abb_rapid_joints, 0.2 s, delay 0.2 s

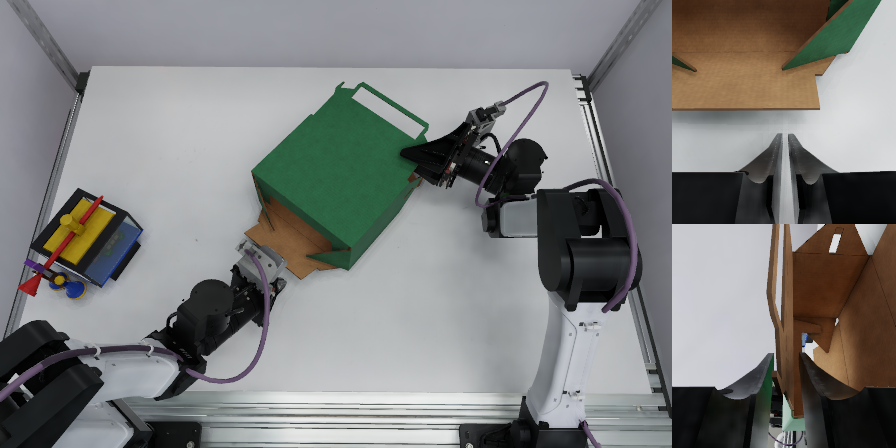R joints 0 132 65 69 -59 87, 471 -138 131, 50 87 0, 5 -3 -100, 22. L joints -40 87 13 51 -2 0, 260 93 39, 70 -58 -41, -63 -77 0, 0. Camera 1 -7 860, 42 0 -91, 1 -100 0
T_ROB_R: MoveAbsJ [0.5,132.2,65.0,68.8,-59.4,87.2], vmax, fine, tool0;
T_ROB_R: g_MoveTo 22.3;
T_ROB_L: MoveAbsJ [-40.4,87.3,12.5,50.9,-1.6,0.2], vmax, fine, tool0;
T_ROB_L: g_MoveTo 0.0;

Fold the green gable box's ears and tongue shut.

T_ROB_R: MoveAbsJ [0.5,132.1,63.2,69.4,-57.7,87.1], vmax, fine, tool0;
T_ROB_R: g_MoveTo 22.2;
